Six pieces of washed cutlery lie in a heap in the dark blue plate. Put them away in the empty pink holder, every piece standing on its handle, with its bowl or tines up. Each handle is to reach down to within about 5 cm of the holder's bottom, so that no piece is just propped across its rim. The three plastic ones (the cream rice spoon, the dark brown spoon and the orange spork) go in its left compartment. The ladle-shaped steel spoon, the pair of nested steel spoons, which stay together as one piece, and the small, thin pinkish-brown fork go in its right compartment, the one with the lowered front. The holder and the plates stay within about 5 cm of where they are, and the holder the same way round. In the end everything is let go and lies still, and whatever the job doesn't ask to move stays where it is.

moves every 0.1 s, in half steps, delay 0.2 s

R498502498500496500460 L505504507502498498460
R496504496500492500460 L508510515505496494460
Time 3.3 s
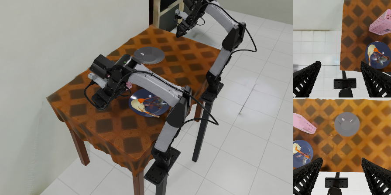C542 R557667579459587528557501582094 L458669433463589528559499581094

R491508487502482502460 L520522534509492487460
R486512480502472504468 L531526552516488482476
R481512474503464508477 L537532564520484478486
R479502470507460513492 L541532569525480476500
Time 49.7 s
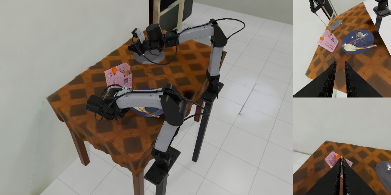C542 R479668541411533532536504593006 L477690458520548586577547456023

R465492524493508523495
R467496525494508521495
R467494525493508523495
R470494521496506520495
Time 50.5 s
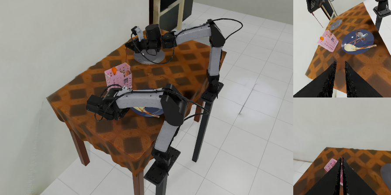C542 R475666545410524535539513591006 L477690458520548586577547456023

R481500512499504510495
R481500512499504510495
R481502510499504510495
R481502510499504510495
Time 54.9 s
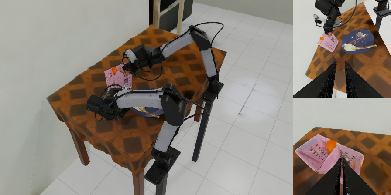C542 R469707546421550536542501591006 L477690458520548586577547456023

R483524494500498498495
R483522494
R481520494
R481514494
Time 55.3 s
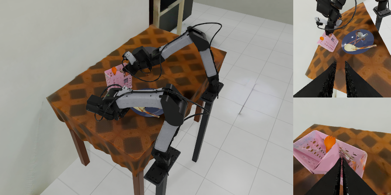C542 R468710546422552536542500591006 L477690458520548586577547456023

R481508494
R483502492
R481500492
R481500492
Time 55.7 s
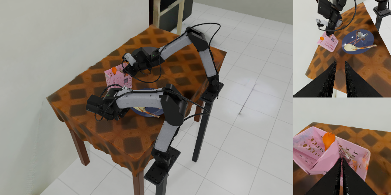C542 R468712546423553536542499591006 L477690458520548586577547456023

R481500492
R483500494
R483500492
R483496494
R483492494
R483492494
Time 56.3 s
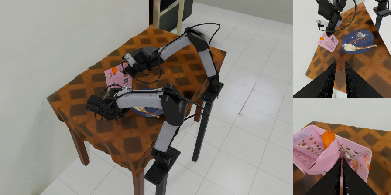C542 R468713546423553536542499591006 L477690458520548586577547456023

R483492494
R483492494
R483492494
R483490494
R486488495
R491486493
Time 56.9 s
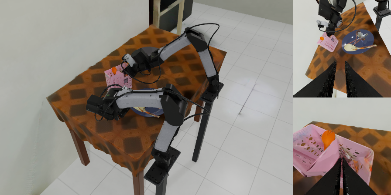C542 R468714546423553536542499591006 L477690458520548586577547456023

R493490493
R495490493
R495492493
R495492493
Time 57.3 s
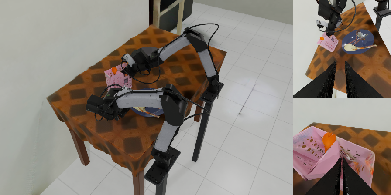C542 R467713546422552536542499591006 L477690458520548586577547456023

R495492493
R495492493
R495492493
R494492495
R496494498
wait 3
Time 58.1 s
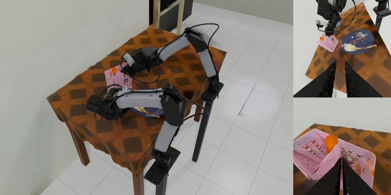C542 R466712545422551536541500591006 L477690458520548586577547456023

hold
R500502500500500498519
R500502500500500498519
R502502500500500498515
R504506500
R504508500
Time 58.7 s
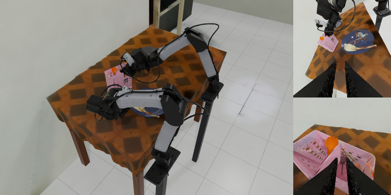C542 R466711545421550536541500591023 L477690458520548586577547456023

R504508500
R504508498
R504508500
R504508500
R504508500
R504508500
R504508500
R504508500
R504508500
R504508500
R504508500
R504508500
R504508500
R504508500
R504508500
R504506500
R504506500
R504504500
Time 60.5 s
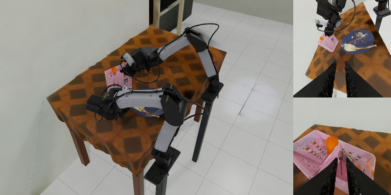C542 R466712545421551536541500591023 L477690458520548586577547456023

R502504500
R502504500
R502504500
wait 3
R504502500498500498500 L502502502498500496507
R506502503496500496500 L504504504497500494507
R508494501495500491500 L507508509490498485500
R508482499493500491500 L511514513482496476500
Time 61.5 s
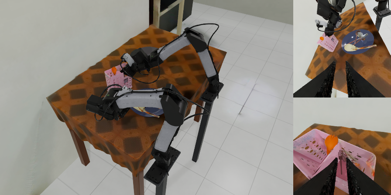C542 R466712545422552536541500591023 L477690458520548586577547456028

R517462494491498493500 L514520518475494467500
R525450489488498495500 L514528520466490458500
R544436483490496499500 L514536520461488454500
R553410477491494505500 L514540518457486451500
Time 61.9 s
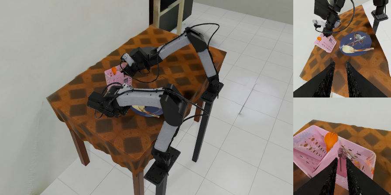C542 R468714544426557535541498591023 L479690461524550583580538454029

R561396476497488510500 L514540516455484453500
R571410477499482506500 L516540516453482455500
R574444484505472494500 L516538516450482457500
R575466490510466485500 L516538516448482458500
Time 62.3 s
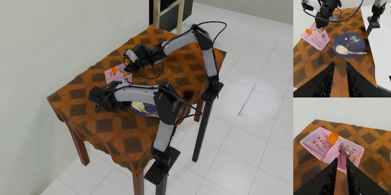C542 R473706543426559532539499592023 L482693465531556576586516452029

R577476496514458479500 L514540516448480460500
R578478502514454477500 L515542514445480464500
R582476509516450480500 L517540512445478466500
R582478505514448483500 L515540514443478468500
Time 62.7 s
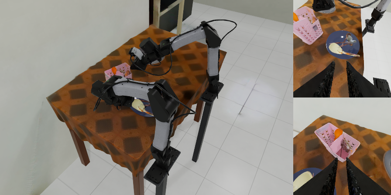C542 R483700539425563522523493597023 L485697469540565565590488457029

R585480499514444485500 L515540512443476470500
R583482495513442487500 L515540512441476472500
R581482495513440491500 L517540510438474475500
R581482493511440495500 L517540510438474479500
